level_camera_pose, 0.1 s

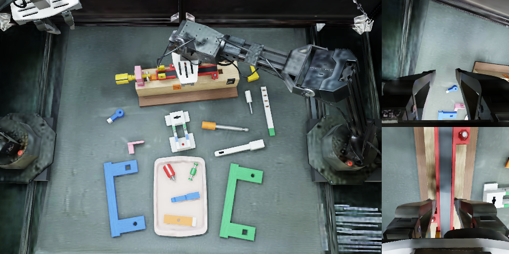R -13 897 395, -1 100 1, 12 1 -99, 26. L -313 765 456, 6 99 9, 96 -8 27, 29. Camera 993, 1 97 25, 100 -1 0
R497724349499600501512501401026 L422691364506599509596492527029

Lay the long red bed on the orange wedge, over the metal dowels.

R497725349499600500512501401000 L422691364505599509596492527030
